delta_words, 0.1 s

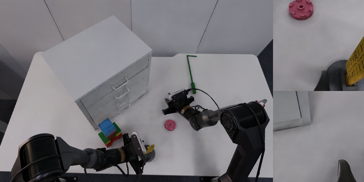R 166 824 405, -37 59 72, 89 1 45, 35. L 27 804 150, 69 67 27, 37 -1 -93, 69. Camera 892, -1 88 48, 100 1 0

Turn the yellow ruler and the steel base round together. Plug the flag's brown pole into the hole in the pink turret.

R right 23 down 14 away 13 cw 5 open 1 L right 4 up 17 tipnear 2 tipleft 1 open 1
